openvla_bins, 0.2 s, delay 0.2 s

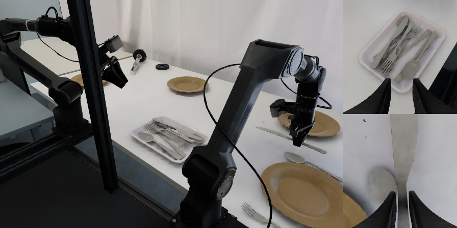R 413 87 762, 8 89 45, 68 -38 63, 14. L -164 -108 782, 67 68 29, -13 49 -86, 25. Camera 510, 0 -87 -49

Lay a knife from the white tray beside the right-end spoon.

139 135 124 128 129 127 23 128 128 128 128 128 128 63
